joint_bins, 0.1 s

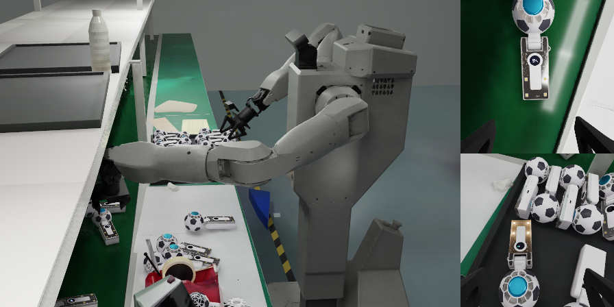R joints -46 -122 78 145 -86 -4 -8, 343 -376 165, 75 26 -61, 33 -95 0, 88. L joints 83 44 -89 -68 33 36 63, 755 227 121, 14 -40 -91, -94 -35 1, 69. Torso joints -448. Base. Camera 487 1784 867, -7 -94 -34, -100 7 0

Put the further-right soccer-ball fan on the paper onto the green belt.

done
